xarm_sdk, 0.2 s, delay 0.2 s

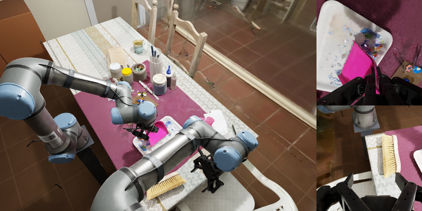R 372 -337 195, -52 10 -85, 18 98 1, 87. L 357 51 118, 9 24 -97, -55 82 15, 6. Camera 79 -459 1082, 35 50 -79, 82 -58 0
right.set_servo_cartesian([372.1, -336.8, 194.7, 179.5, -32.2, 169.8])
right.set_gripper_position(843)
left.set_servo_cartesian([357.2, 51.4, 118.4, 171.2, 11.7, -148.2])
left.set_gripper_position(55)

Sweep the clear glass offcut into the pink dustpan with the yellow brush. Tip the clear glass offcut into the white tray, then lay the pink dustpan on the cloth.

right.set_servo_cartesian([375.5, -343.4, 199.1, 179.7, -32.2, 169.7])
right.set_gripper_position(846)
left.set_servo_cartesian([357.3, 51.5, 118.3, 171.1, 11.7, -148.2])
left.set_gripper_position(0)
